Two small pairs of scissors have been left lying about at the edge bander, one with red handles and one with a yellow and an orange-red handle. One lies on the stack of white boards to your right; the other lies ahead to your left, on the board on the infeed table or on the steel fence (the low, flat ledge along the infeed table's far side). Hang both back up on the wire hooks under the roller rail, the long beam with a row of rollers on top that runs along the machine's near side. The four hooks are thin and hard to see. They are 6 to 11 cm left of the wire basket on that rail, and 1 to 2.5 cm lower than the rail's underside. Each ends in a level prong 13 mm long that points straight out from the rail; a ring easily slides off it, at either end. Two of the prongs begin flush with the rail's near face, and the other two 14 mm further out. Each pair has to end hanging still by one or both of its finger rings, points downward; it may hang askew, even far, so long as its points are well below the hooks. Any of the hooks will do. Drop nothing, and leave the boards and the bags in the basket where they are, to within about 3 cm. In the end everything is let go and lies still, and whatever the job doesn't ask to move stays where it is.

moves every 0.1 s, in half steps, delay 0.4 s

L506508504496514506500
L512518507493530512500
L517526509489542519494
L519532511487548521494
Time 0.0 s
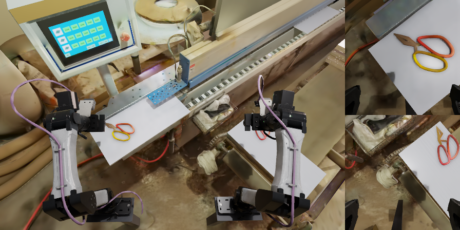C557 R590677359499588547600502500090 L418679358499588547600500502090

L519532511485550523493
L519530509487552523500
L518530507485552523494
L518528505485552523500
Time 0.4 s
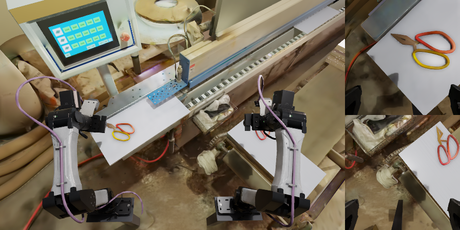C557 R590677359499588547600502500090 L420681359501590545599505490086

L518530505485552523494
L518530505485554523500
L516528503485554523495
L516528503483554523500
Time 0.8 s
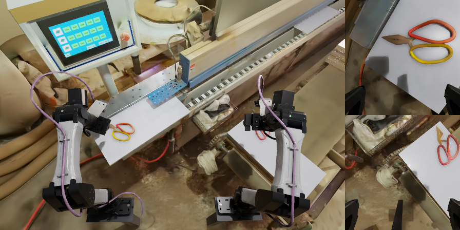C557 R590677359499588547600502500090 L423686361502592539593513465078

L516528503483552523495
L518526501483552523500
L518524501485552523494
L516522501485552523500
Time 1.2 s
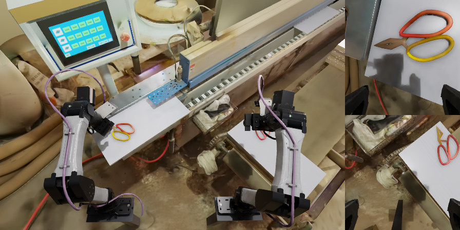C557 R590677359499588547600502500090 L425690363501595532579519442072

L514522501485552523494
L514524503483552523500
L514522503483552523495
L516520503483552521500
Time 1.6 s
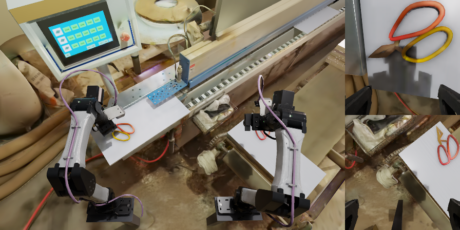C557 R590677359499588547600502500090 L428695364498597526560522423065

L514518505485552521494
L514516507487554521500
L514516507485554523494
L515518509485554523500
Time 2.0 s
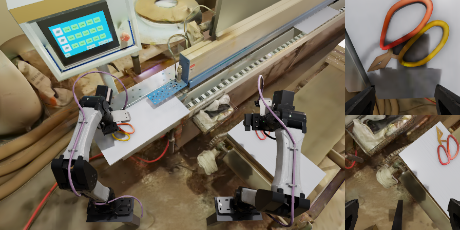C557 R590677359499588547600502500090 L431700366494598520536521409058

L515518509485552523495
L515518509485552523500
L508508506491538517500
L508508506491534515500
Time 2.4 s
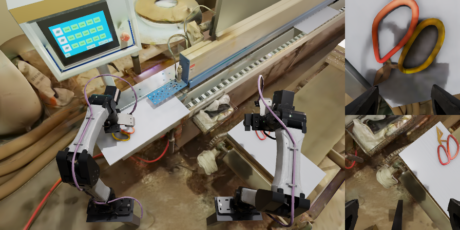C557 R590677359499588547600502500090 L433704367488598515509516402051

L506506506491532515500
L508510504489532515500
L506508502491524511500
L504504502493524510493
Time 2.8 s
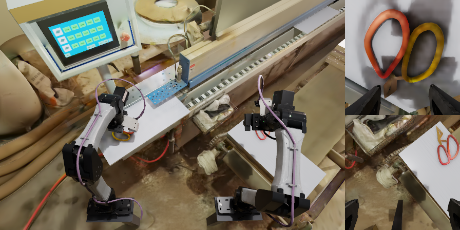C557 R590677359499588547600502500090 L436708369483598513486511402048

L504504502491524511493
L508510502489528513500
L508512502489526513500
L506506500490520509500
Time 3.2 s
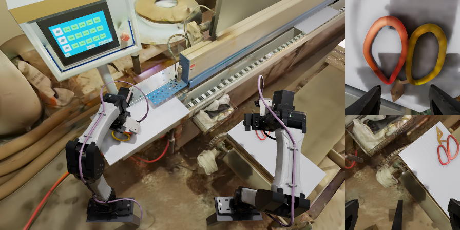C557 R590677359499588547600502500090 L437710370479597513472507404046

L502500498494512506500
L500498494494506504500
L500498494494504502500
L500498492494504502500
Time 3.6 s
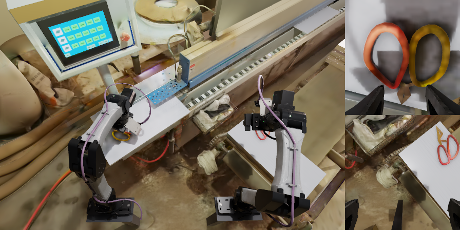C557 R590677359499588547600502500090 L438712371476596513461503408041

L500498492494504502500
L500498492494502502500
L500498492
L500498494
